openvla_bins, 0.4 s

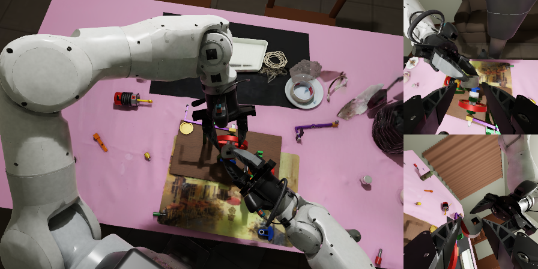R 76 53 702, -74 -64 21, 34 -62 -70, 39. L 68 20 695, 16 81 56, -98 6 18, 50. Camera 960, 0 -33 -95

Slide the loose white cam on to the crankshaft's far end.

128 128 128 128 128 128 0 129 133 131 130 128 128 162
